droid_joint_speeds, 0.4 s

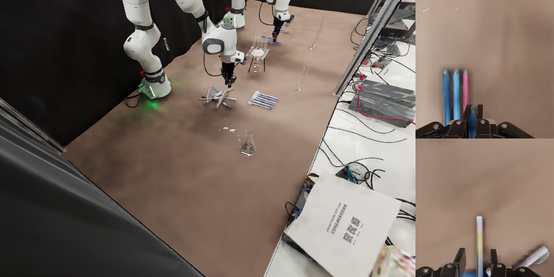R joints 14 11 16 -147 -6 159 -30, 384 -291 60, 0 0 -100, 91 -42 0, 31. L joints -16 13 -4 -147 4 159 -25, 421 375 44, 0 0 -100, 3 -100 0, 9. Camera 886 -1148 840, -38 45 -81, 82 56 -8

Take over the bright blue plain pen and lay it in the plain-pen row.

[-0.01, -0.01, 0.01, -0.01, 0.00, 0.01, 0.00, 0.64, -0.01, 0.00, 0.01, 0.00, -0.01, 0.00, 0.01, 1.00]
